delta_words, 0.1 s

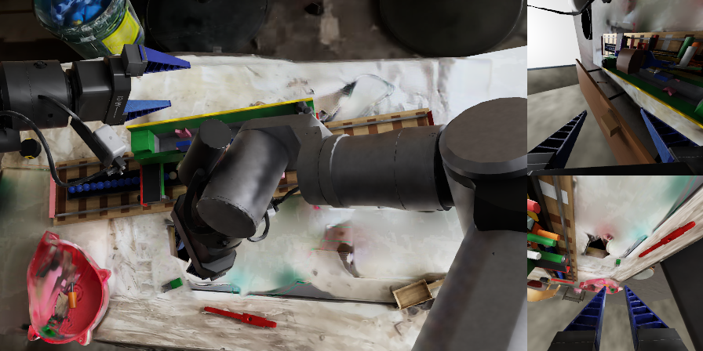R -246 739 85, -47 87 -17, 45 7 -89, 35. L -246 649 327, 78 58 23, -56 81 -17, 102. Camera 855, -16 95 27, 99 17 0

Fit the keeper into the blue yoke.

R left 15 down 34 near 14 tipnear 3 cw 4 tipright 1 open 1 L open 1
